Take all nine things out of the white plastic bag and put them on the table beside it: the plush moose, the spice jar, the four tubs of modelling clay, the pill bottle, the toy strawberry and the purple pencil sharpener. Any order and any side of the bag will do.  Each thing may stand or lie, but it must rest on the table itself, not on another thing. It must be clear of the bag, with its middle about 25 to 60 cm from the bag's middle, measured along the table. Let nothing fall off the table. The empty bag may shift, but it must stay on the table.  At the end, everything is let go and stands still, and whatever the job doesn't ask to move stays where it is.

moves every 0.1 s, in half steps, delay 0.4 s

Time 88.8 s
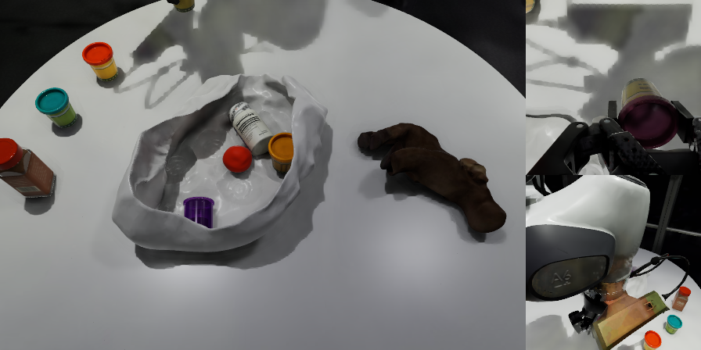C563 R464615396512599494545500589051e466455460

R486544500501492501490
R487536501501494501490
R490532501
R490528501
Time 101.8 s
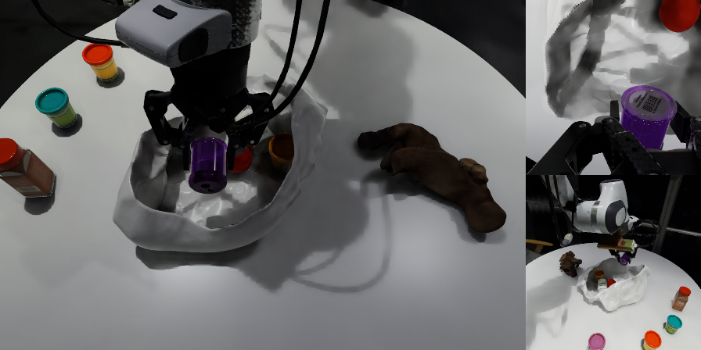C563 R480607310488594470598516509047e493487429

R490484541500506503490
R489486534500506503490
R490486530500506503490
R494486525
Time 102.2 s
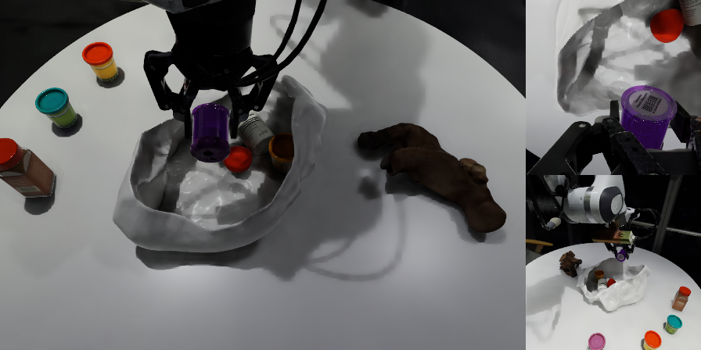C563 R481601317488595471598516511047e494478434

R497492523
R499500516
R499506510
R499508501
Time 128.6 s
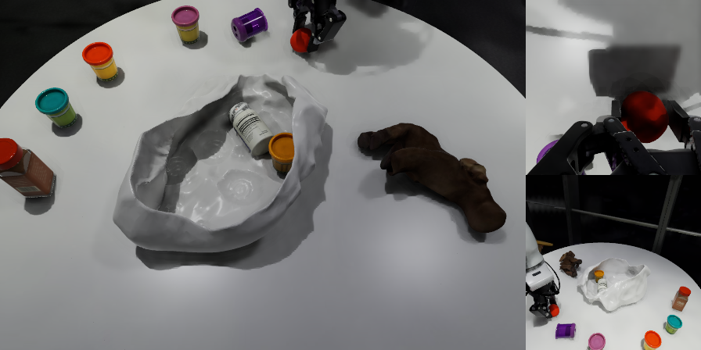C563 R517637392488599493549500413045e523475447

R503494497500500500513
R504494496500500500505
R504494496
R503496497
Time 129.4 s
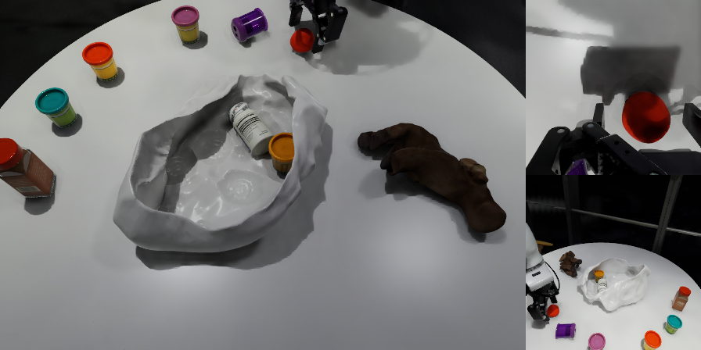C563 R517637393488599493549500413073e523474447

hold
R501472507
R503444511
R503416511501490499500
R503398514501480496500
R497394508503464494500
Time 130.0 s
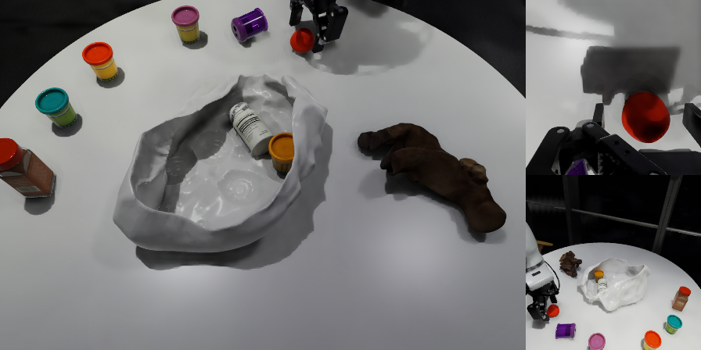C563 R517637393488599493549500413073e523473448

R489394503503454494500
R482398493503448494500
R477404483504446493500
R470412470504446493500
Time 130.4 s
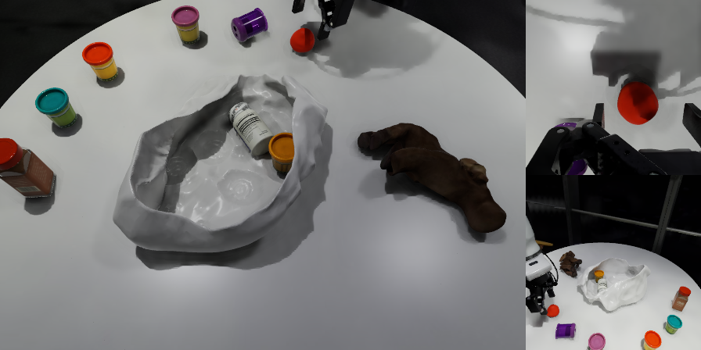C563 R518627393489599493554500416073e521467453

R466418458503446492500
R463432446503444492500
R463442435503444492500
R462458422503444494500
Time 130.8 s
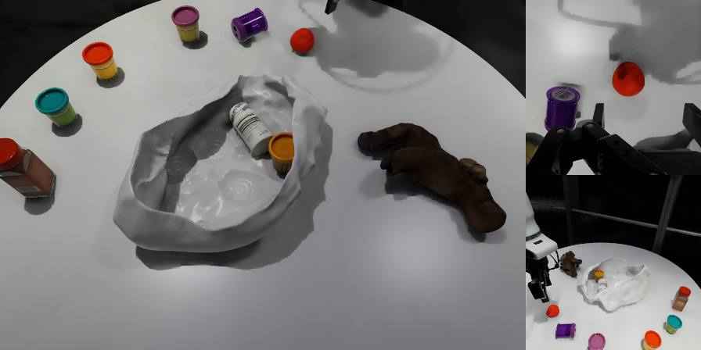C563 R517613391494600493574500432073e511457460

R462472414503444494500
R465486408504446493500
R466498407503446492500
R466510401503446492500
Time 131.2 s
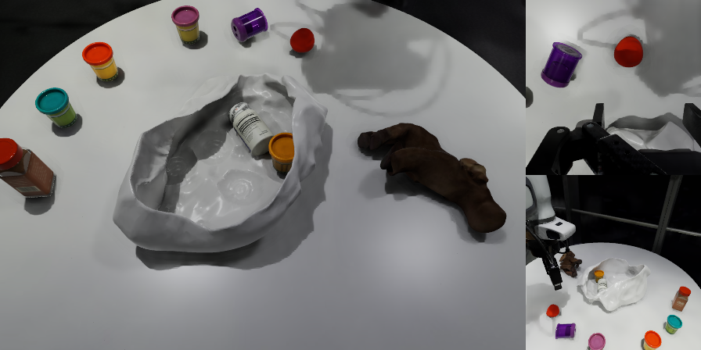C563 R511603384500600494589498455073e500452463

R465520400504446493500
R465524397504446493500
R465524394504448493500
R465524394504448490500
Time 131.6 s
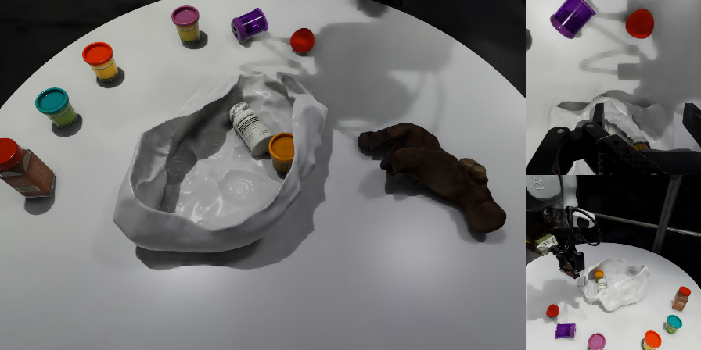C563 R505597374504600496598495482073e495453460

R463524393504448490500
R463526393504448490500
R462528391504448490500
R475528415501462493500
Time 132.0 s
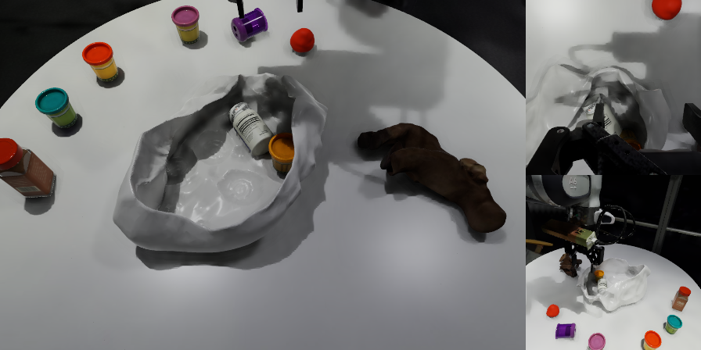C563 R499597362508600500599492511073e491457453

R476540422501466496500
R479548431501468496500
R479552436503468497500
R480546446501476499500
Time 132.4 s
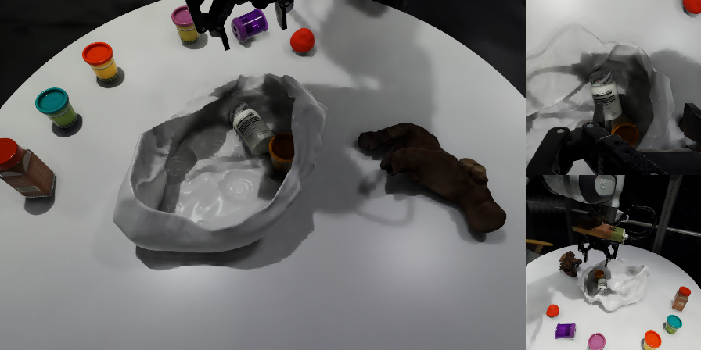C563 R494597351511599505592488536073e487464445

R483548458501480499500
R487548467500482500500
R490548473500484500500
R490546476500486500500
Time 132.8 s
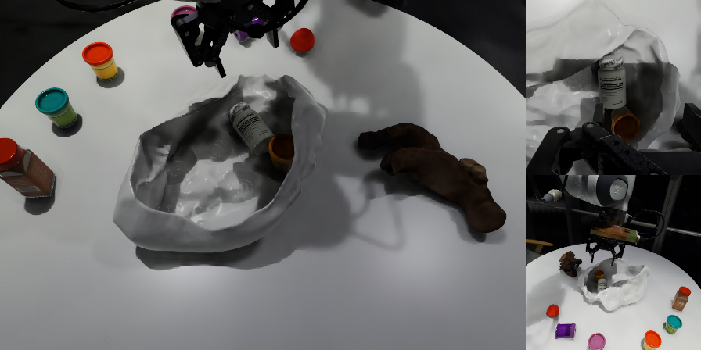C563 R492600344513599508585484551073e485470439

R490544479500486500500
R490542479500488500500
R489540480500488500500
R489538480500490500500
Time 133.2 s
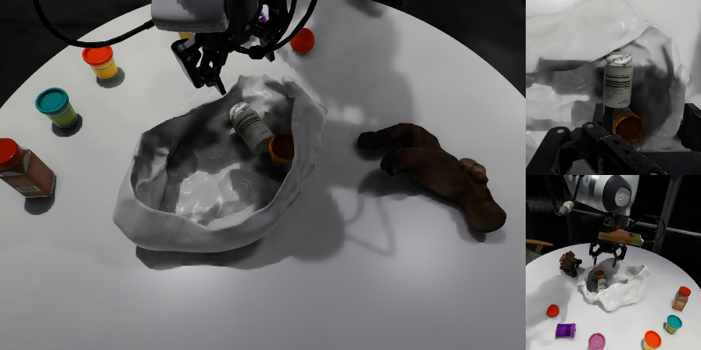C563 R491604341513599510580483558073e484475436

R489532480500492500500
R489528480
R489524483
R489522483
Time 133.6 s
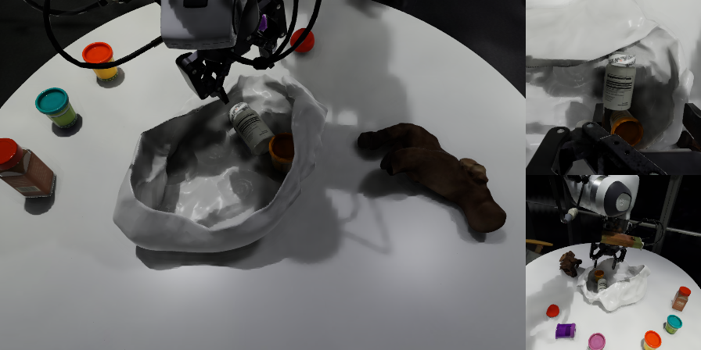C563 R491607341514598512575482563073e483477434

R490520484
R490520484
R490520487
R493516490
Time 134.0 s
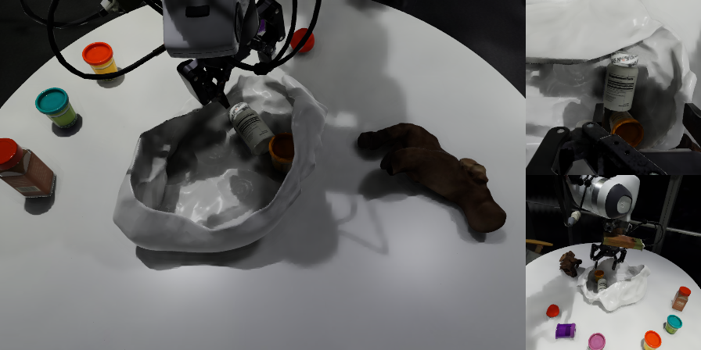C563 R491608341514598512574481565073e483479433

R497508494
R501502496
R504496499
R503494500
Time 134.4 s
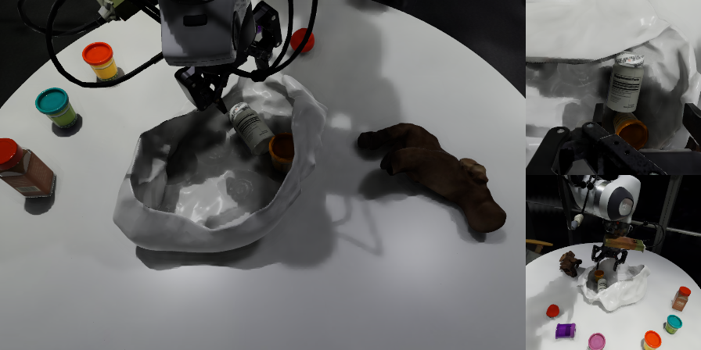C563 R490610339513598512573482566073e482481432

R501496501
R500498503
R499498504
R499498504
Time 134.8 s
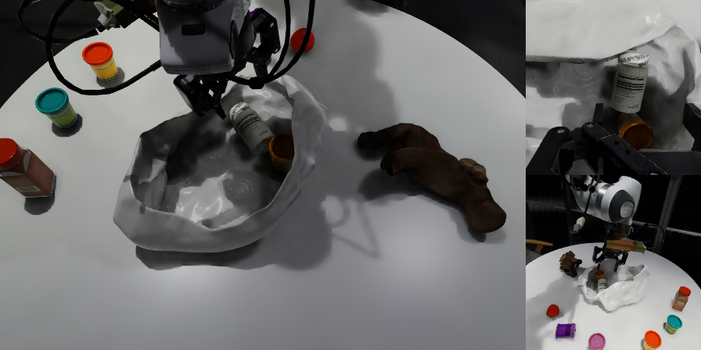C563 R490611338514598512573482566073e481482431

R499498504
R499498504
R499498504
R501520504
R504542504
R508570506
R511592503
R513604504
R514606503
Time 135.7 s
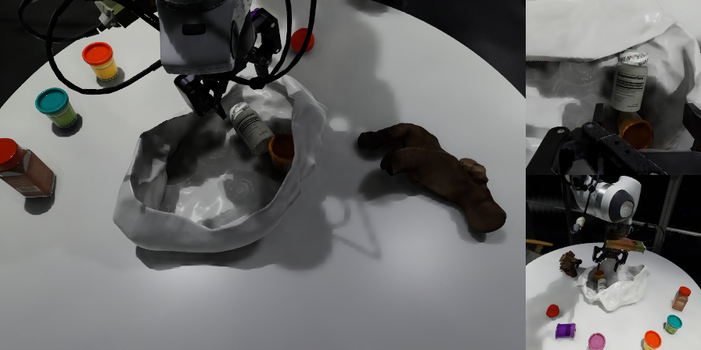C563 R490611338514598512574482565073e481483431

R511594500
R510580496
R508560492
R507546487
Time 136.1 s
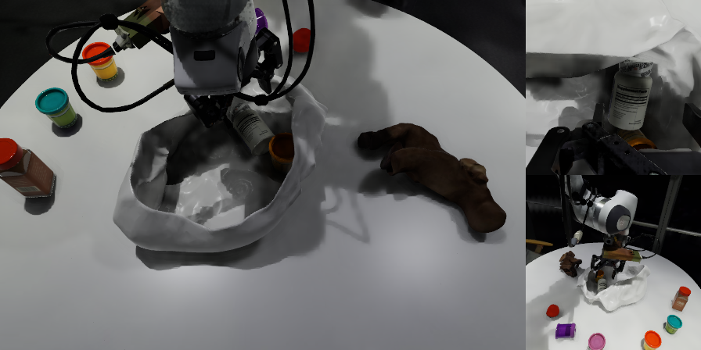C563 R491622341513598513574481565073e481487429

R504532484
R504526484
R504522484
R504520484
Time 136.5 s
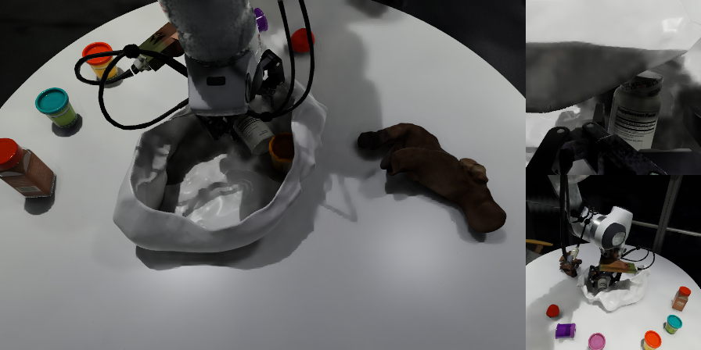C563 R492633343513598514574481565073e482493426

R504518484496500501460
R504516484496500501460
R503514486496500501460
R503514486497502500460
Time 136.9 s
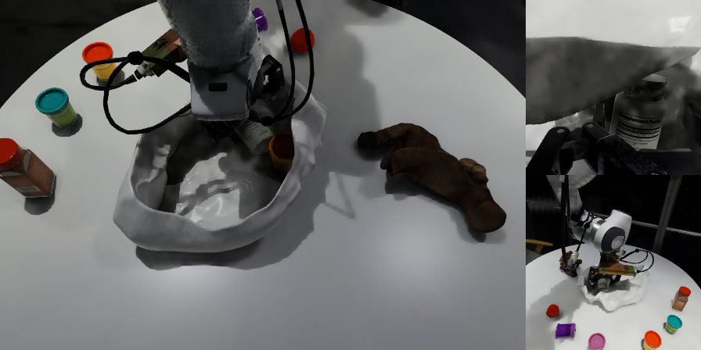C563 R492635343513598514574481565073e482495426

R503512486497502500460
R503514489497500500460
R503514492497500500460
R501514496497500500460
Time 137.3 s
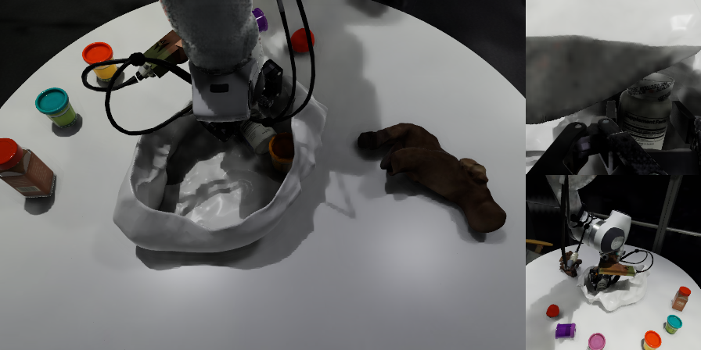C563 R493636343513598513574482565051e482495426

R500512497
R500512500
R500512500
R500512500
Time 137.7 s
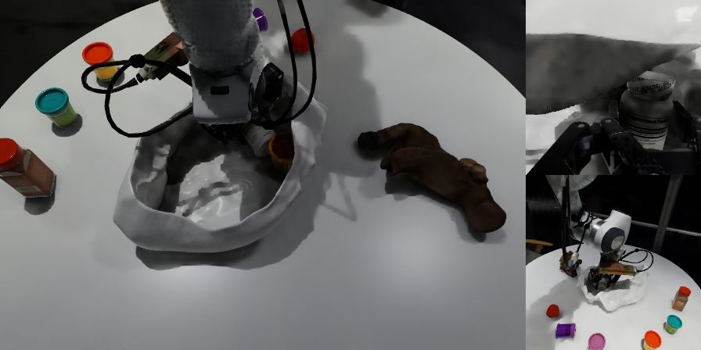C563 R493636342513598512574482565049e482496425

R501498504
R500484508
R501460510
R501434516
R501410516
R501390521
R501380527
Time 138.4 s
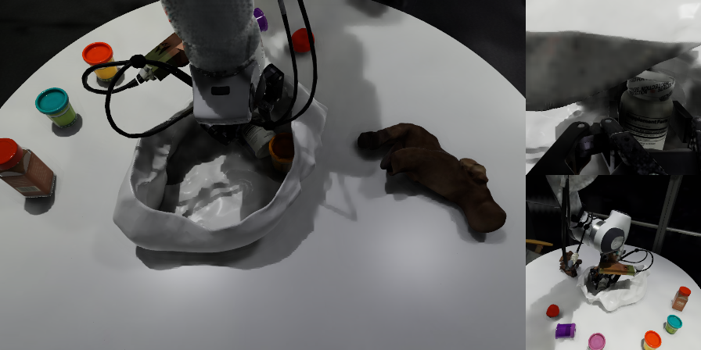C563 R493636341513599511574483565049e482495425

R501376533507500499490
R500378537508500500490
R500380537507500499490
R506386542507500499490
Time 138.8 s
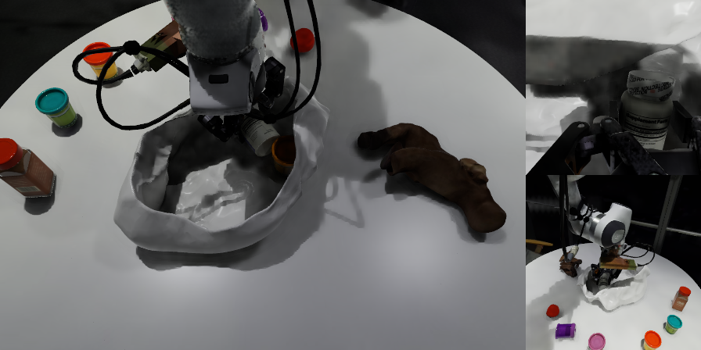C563 R493629338513599509574485565049e482491427

R513388547507500499490
R530400558507500499490
R544410566507500499490
R535432564507500499490
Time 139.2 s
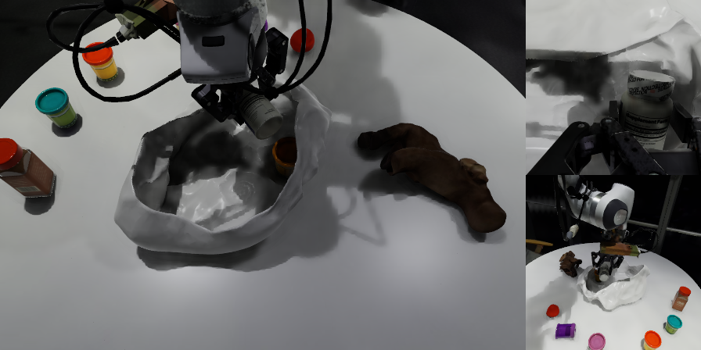C563 R493615338513599509574485565049e483483431

R521452558507498501490
R507466549507500501490
R497474542506500500490
R493474538506500500490
